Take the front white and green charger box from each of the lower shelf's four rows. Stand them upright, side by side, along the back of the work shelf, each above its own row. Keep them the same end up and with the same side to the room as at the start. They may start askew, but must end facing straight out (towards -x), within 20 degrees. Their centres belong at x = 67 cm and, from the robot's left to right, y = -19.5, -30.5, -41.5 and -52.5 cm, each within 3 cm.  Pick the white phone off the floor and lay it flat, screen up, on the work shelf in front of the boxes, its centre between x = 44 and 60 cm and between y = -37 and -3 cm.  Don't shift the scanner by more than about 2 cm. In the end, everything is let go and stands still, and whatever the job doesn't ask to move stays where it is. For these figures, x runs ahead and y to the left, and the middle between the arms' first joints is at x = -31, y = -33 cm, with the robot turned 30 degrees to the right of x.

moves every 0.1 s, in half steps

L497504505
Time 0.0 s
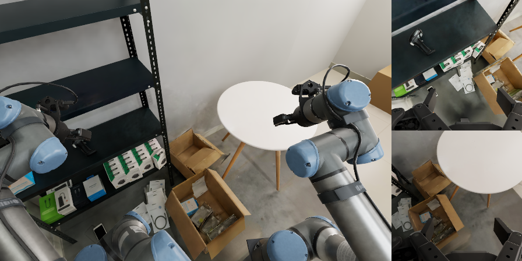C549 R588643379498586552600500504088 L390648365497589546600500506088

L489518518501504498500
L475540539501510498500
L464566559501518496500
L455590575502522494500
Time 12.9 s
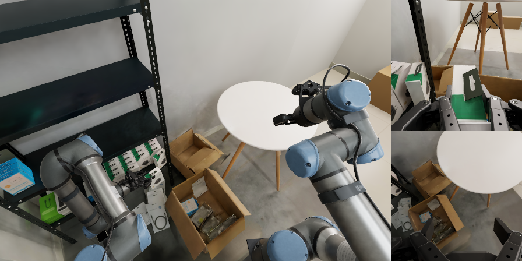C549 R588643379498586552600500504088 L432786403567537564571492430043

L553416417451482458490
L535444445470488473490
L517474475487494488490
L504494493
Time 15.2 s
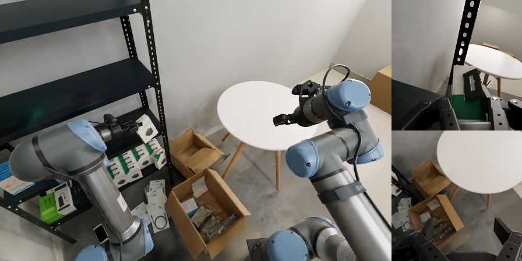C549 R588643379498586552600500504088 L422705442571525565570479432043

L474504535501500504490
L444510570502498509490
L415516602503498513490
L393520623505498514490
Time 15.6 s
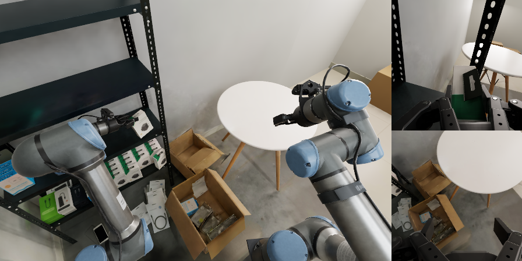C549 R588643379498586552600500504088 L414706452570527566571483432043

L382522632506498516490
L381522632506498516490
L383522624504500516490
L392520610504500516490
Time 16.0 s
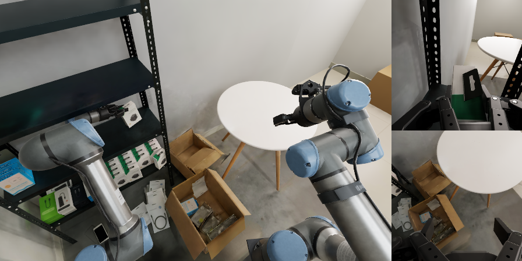C549 R588643379498586552600500504088 L391709479566532568573494432043

L406518591503500513490
L428516568503500511490
L454512542500500506490
L479508517
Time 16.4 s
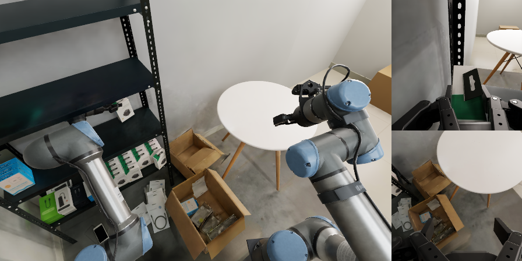C549 R588643379498586552600500504088 L379711490564535568573499431043

L493506502
L496506499
L496506499
L496506499
L496506499
L498504499
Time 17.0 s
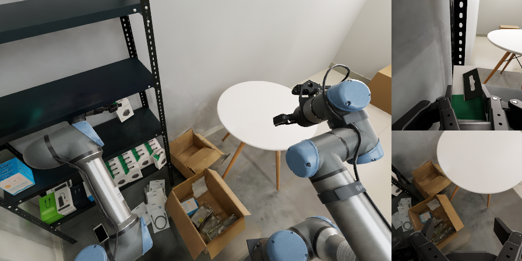C549 R588643379498586552600500504088 L379711490564535568573499432043

hold
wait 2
L499508504499502502490
L498514506497504503490
L498516508497506505490
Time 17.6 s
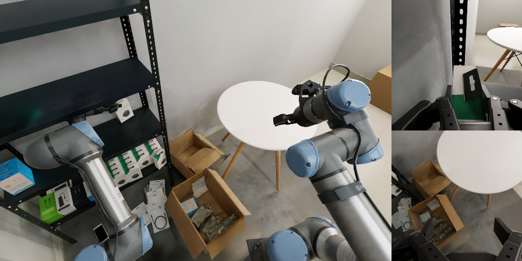C549 R588643379498586552600500504088 L378713491565536567572499431043

L500514508497506505490
L502510507497504503490
L503508503
L504504501
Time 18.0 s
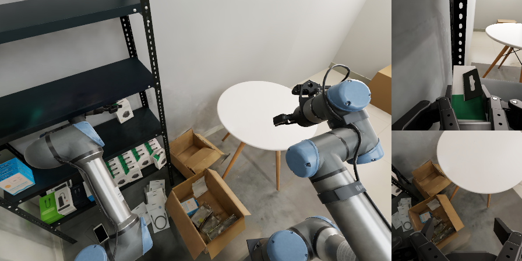C549 R588643379498586552600500504088 L378715492565539565571499429043

L502506501
L502506501500502500514
L502506501500502500512
L502506501500500500512
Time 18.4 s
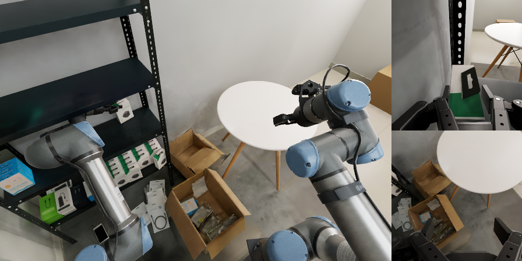C549 R588643379498586552600500504088 L378716492566539564570500429052

L502502501500500500506
hold
hold
hold
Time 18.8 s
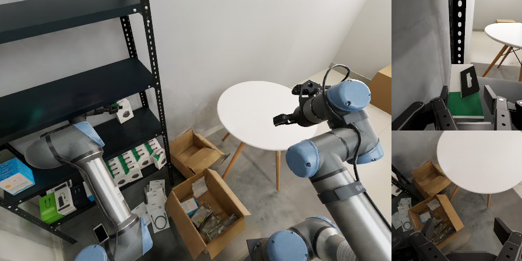C549 R588643379498586552600500504088 L378716492566539564570499429055

hold
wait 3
L501492502502500499500
L503486503505500495500
L505482505508500494500
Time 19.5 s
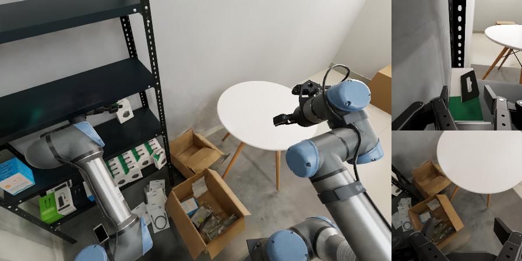C549 R588643379498586552600500504088 L379714492566537565570500429055

L503486503506500491500
L501486504506500491500
L501484502506500491500
L501486504506498493500
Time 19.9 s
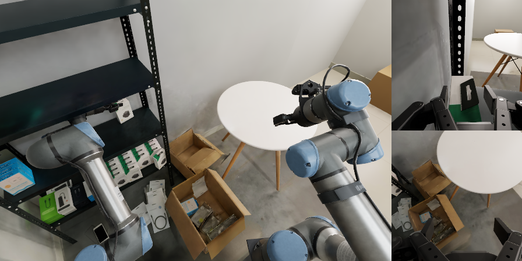C549 R588643379498586552600500504088 L380711493568531567570500429055

L501486502506498493500
L499492502503500495500
hold
hold
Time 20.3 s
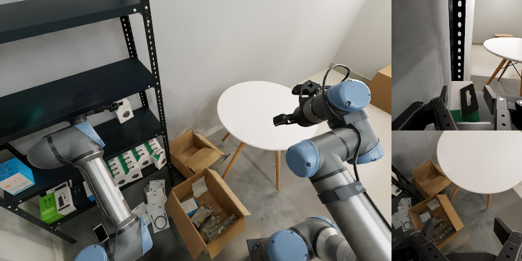C549 R588643379498586552600500504088 L380709493569527567570500429055

hold
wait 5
L510498494503500503500
L538492475511504507500
L576480446520508511500
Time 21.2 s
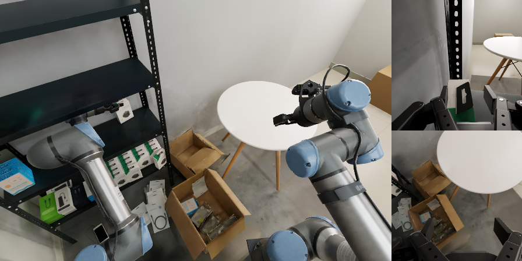C549 R588643379498586552600500504088 L383710491569527568569504428055

L614466418529514516500
L635460397534514519500
L643460382536516522500
L635462380534514519500
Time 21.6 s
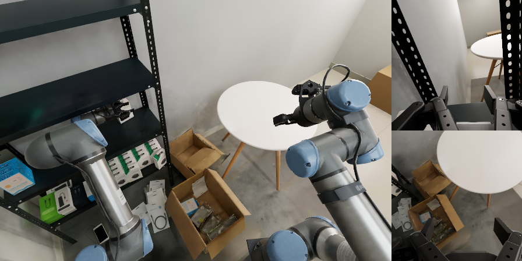C549 R588643379498586552600500504088 L406704472572521566561526425055

L610468395529512516500
L575478429518508509500
L536486466509504504500
L511494490
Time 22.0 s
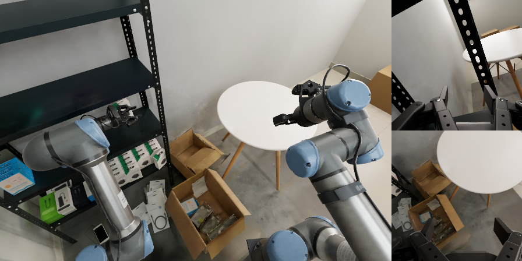C549 R588643379498586552600500504088 L418700460574518565556538426055

L502496499
hold
hold
L514526495496502499500
L547600477490504497500
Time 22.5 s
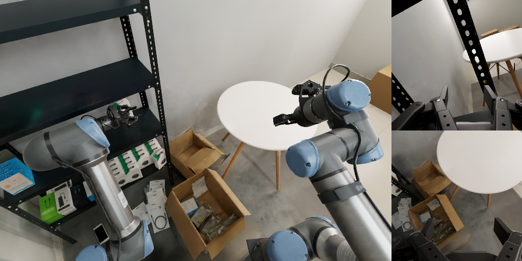C549 R588643379498586552600500504088 L420703460574518564555537425055

L597698447483508493500
L643774405477512492500
L604692426483508493500
L617696394481510495500
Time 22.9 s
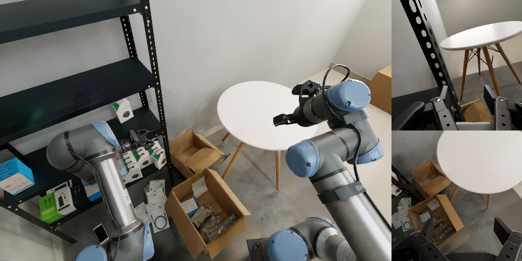C549 R588643379498586552600500504088 L439740447579522558552526419055

L632700361476510496500
L618676374478510496500
L603638376482508497500
L589610381486508496500
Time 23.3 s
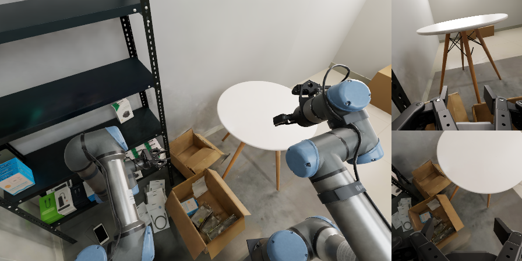C549 R588643379498586552600500504088 L460771424582527550548514413055

L591610373485508496500
L540546440492504498500
L510512484
hold
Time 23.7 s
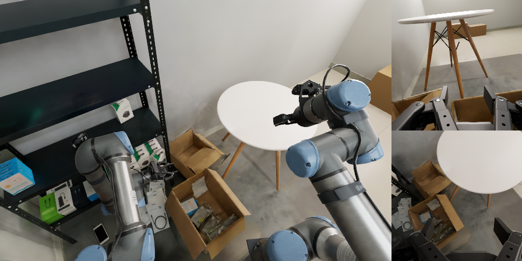C549 R588643379498586552600500504088 L468781412584528546546509412055

hold
hold
L493510513498498501500
L469532548493490504500
L435560597488478507500
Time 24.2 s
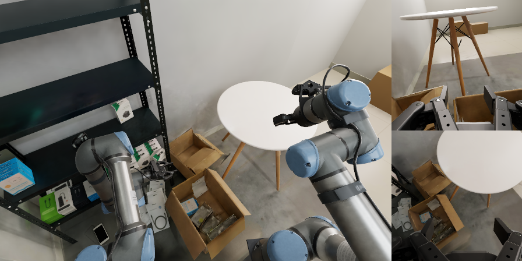C549 R588643379498586552600500504088 L466783414583530547547508412055

L401580639483466510500
L379584663483458510500
L368576666483454508500
L371562652487456503500
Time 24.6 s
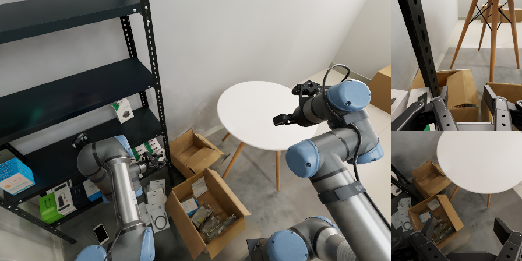C549 R588643379498586552600500504088 L447797442568540562566503425055

L391542624490462499500
L425524582494474498500
L466510536498488499500
L490504508
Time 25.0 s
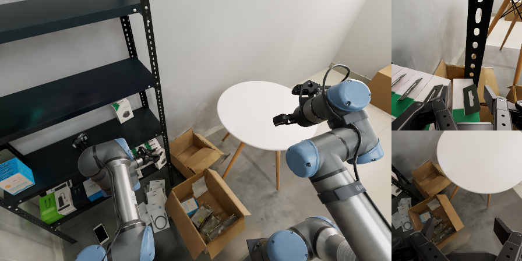C549 R588643379498586552600500504088 L432802459556543571579500438055

hold
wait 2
L499510502
L503520505
L504526507
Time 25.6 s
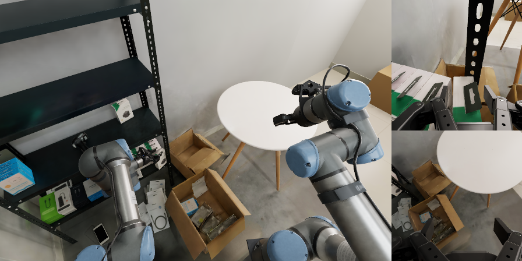C549 R588643379498586552600500504088 L432805459556543571579500438055

L508526508
L508526508
L508526508
L505516505
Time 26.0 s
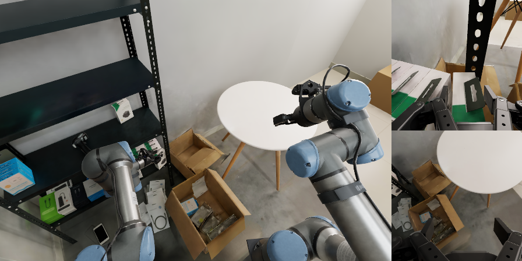C549 R588643379498586552600500504088 L433809460556543571579500438055

L505514505
L507512506
L507512506498500499460
L503504503498500499460
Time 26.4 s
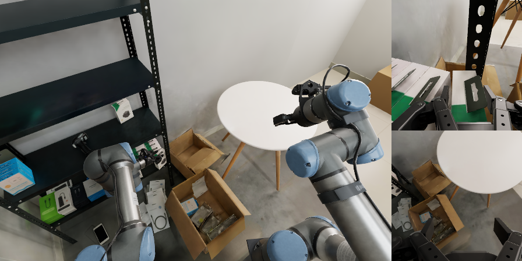C549 R588643379498586552600500504088 L434811461556543571579500438048

L502500501500500500460
L502498501500500500460
L502498501500500500460
L502500501500500500460
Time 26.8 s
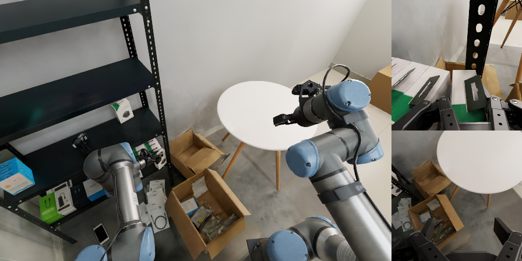C549 R588643379498586552600500504088 L434811461556543571579499438043

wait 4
L495494497
L489488493
L487486488
L486488490
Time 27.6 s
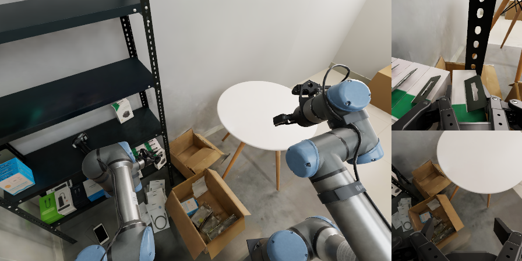C549 R588643379498586552600500504088 L433810460556543571579500438043

L488492491
L489494493
L491494496
L491494496
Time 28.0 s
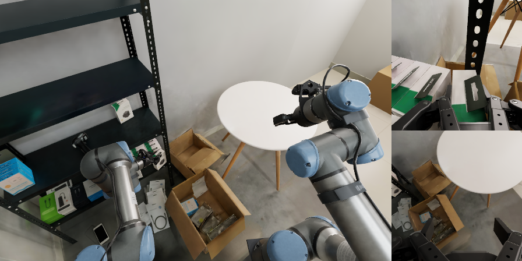C549 R588643379498586552600500504088 L431809458556543571579500438043

L491494496
L491496494
L493496496
L493494496
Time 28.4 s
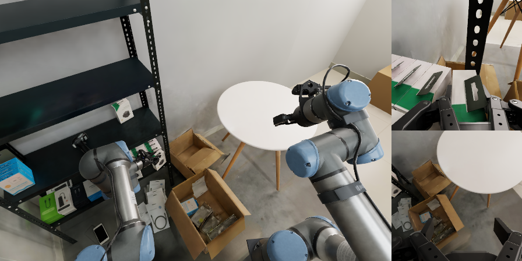C549 R588643379498586552600500504088 L430809457556543571579500438043

L494494498
L495496497
L494496498
L493496496
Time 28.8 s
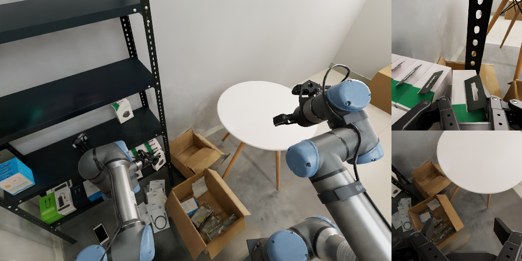C549 R588643379498586552600500504088 L430809457556543571579500438043

L492494498
L493496496
L495496497
L495496497
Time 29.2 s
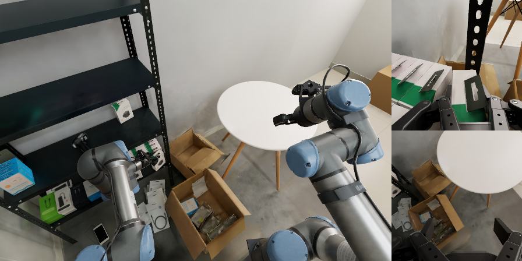C549 R588643379498586552600500504088 L429808456556543571579500438043

L495496497
L492494498
L494496498
L496496499
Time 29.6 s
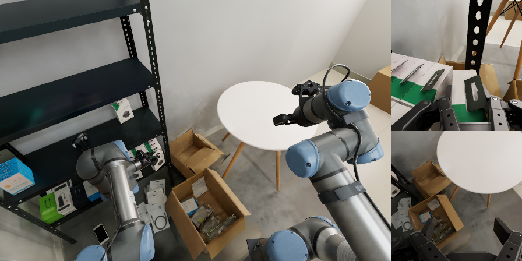C549 R588643379498586552600500504088 L428808456556543571579500438043

hold
hold
L498498501
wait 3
L502490492
L513464473502502501490
L529426444504504499490
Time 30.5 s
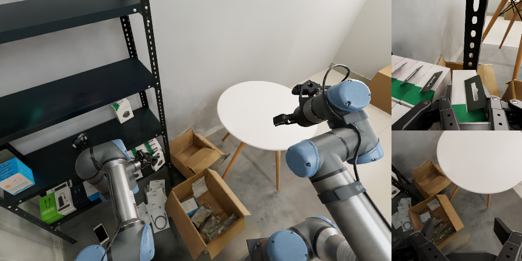C549 R588643379498586552600500504088 L429804453556543571578500438043

L545390417507506498490
L555366394507508496490
L560354381509508496490
L564354376509508496490
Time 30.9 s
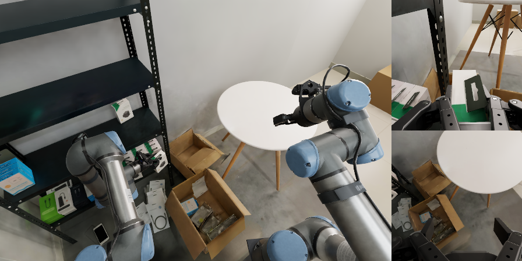C549 R588643379498586552600500504088 L439780434560538570575502434043

L560366383507506498490
L551392402505506497490
L533430436
L516470471
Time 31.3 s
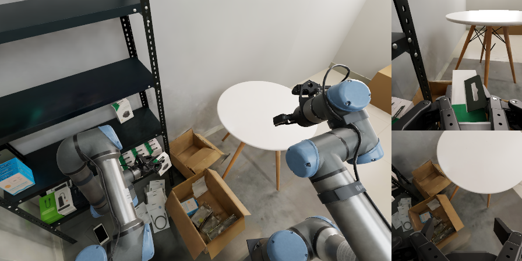C549 R588643379498586552600500504088 L447762418563535570573503432043

L504492493
hold
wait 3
L494488509
L477450533503500497490
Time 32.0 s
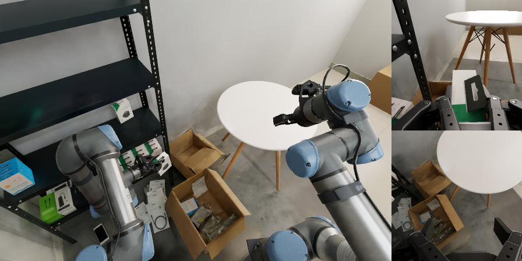C549 R588643379498586552600500504088 L447760418563534569573502432043

L453394562508500494490
L431340583511498490490
L420302584509498488490
L421282574509498488490
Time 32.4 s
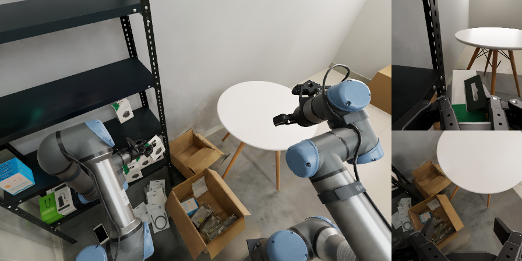C549 R588643379498586552600500504088 L435732432564527572574501433043

L432286554509500488490
L448318534508500492490
L467378516506500493490
L484444506
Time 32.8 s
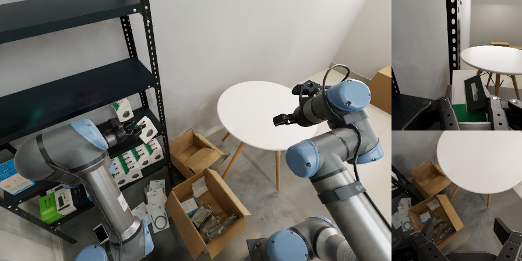C549 R588643379498586552600500504088 L426702438566520573574501433043

L495486503
hold
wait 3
L496502507
L486506529498500501490
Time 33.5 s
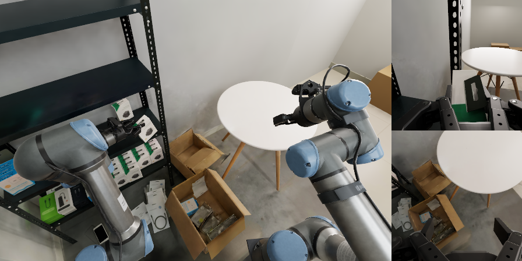C549 R588643379498586552600500504088 L426701439566520573574501433043

L474512559495500503490
L463518592495500505490
L457520615494500507490
L453522632492502506490
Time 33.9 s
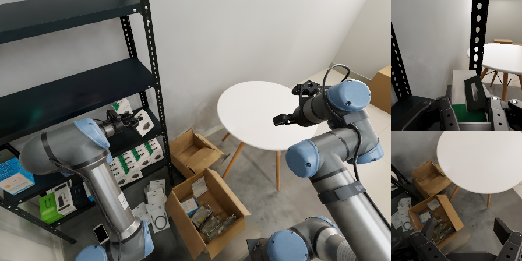C549 R588643379498586552600500504088 L420704453565523573574501433043

L454522643492502508490
L457524648490502508490
L464522646491502510490
L470518637489504510490
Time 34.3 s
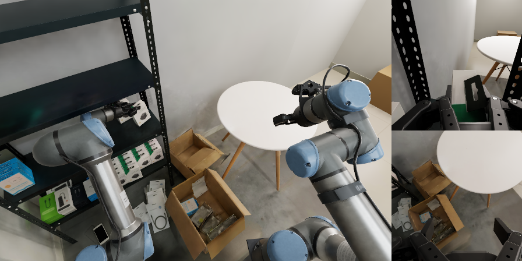C549 R588643379498586552600500504088 L411708482564532570573501432043

L477516626491504510490
L483514611489504510490
L490512594492502508490
L497510574492504508490
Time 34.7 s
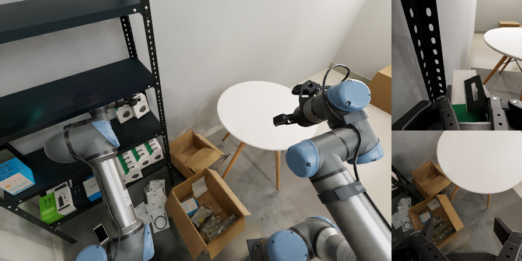C549 R588643379498586552600500504088 L408709502563539566572501431043

L500508554495502505490
L502506532
L502504515
L503504503
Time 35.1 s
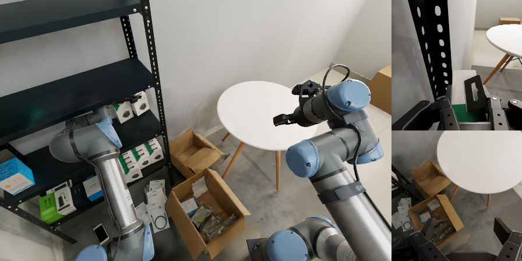C549 R588643379498586552600500504088 L407710508563542565571501430043

L502504501
L502504501
L502504501
L502504501
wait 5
L493506502499502502490
L488510507
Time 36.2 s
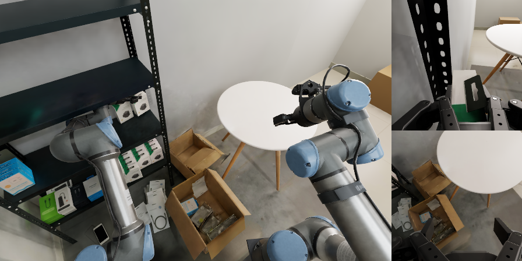C549 R588643379498586552600500504088 L408711508564542565571501430043

L483512510498504499490
L479512509
L486508505
L486506505
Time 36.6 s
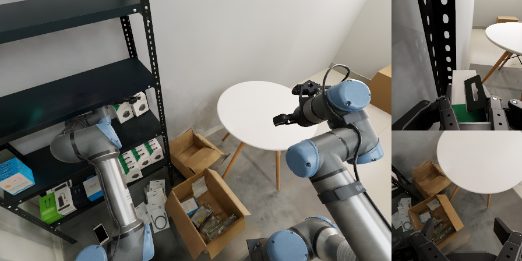C549 R588643379498586552600500504088 L405713509565542563570500429043

L486506507500502500490
L486506507
L491506504
L496504501
